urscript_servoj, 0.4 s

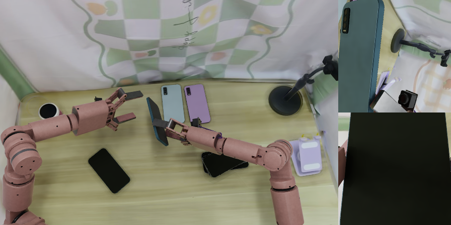R joints -81 103 91 -107 48 70 35, 417 23 151, 37 84 -40, -11 -39 -91, 72. L joints -107 -106 105 -126 -24 84 -83, 471 86 199, 42 -78 -46, 40 -29 87, 80. Camera 144 -2 1015, 35 0 -94, 0 -100 0
servoj([-1.4114, 1.7921, 1.5894, -1.8631, 0.8291, 1.2230, 0.6121]) # right
rq_move(29) # right
servoj([-1.8740, -1.8479, 1.8387, -2.1911, -0.4215, 1.4635, -1.4555]) # left
rq_move(3) # left

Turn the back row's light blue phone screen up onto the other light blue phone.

servoj([-1.2418, 1.7625, 1.3541, -1.7804, 0.6482, 1.2609, 0.4125]) # right
rq_move(84) # right
servoj([-2.0922, -1.8332, 2.1049, -2.2796, -0.1230, 1.8264, -1.6155]) # left
rq_move(1) # left
